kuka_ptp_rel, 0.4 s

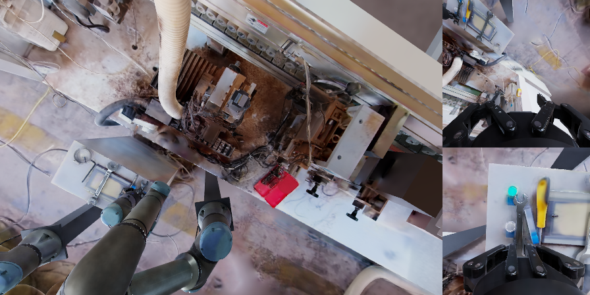R joints 140 -52 140 -178 -90 85, 135 -12 220, 0 0 -100, 56 83 0, 17. L joints 73 -126 113 -104 -82 -14, 373 445 784, 46 3 -89, -1 100 3, 88. Camera 397 -401 1280, -9 -6 -99, -14 -99 7

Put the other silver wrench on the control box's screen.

R: PTP_REL {A1 -0.08, A2 -4.51, A3 0.51, A4 4.01, A5 0.00, A6 -0.08}
R: GRIP(0.0)
